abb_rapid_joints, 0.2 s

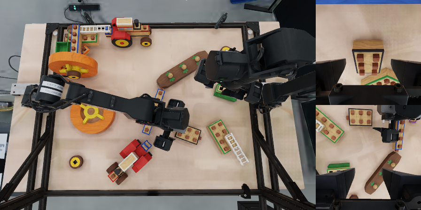R joints 4 80 88 -86 0 113, -13 -200 253, 0 19 -98, 34 93 17, 50. L joints -10 133 107 -34 5 9, -118 -95 65, -17 -47 -87, 94 -35 0, 78. Camera -172 -22 805, 20 0 -98, -1 -100 0
T_ROB_R: MoveAbsJ [3.6,80.5,88.1,-86.4,0.3,112.9], vmax, fine, tool0;
T_ROB_R: g_MoveTo 50.2;
T_ROB_L: MoveAbsJ [-10.4,133.1,107.3,-34.4,4.6,8.8], vmax, fine, tool0;
T_ROB_L: g_MoveTo 78.5;

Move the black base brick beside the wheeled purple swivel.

T_ROB_R: g_MoveTo 51.9;
T_ROB_L: MoveAbsJ [-10.5,133.9,107.9,-34.2,4.5,8.7], vmax, fine, tool0;
T_ROB_L: g_MoveTo 79.8;
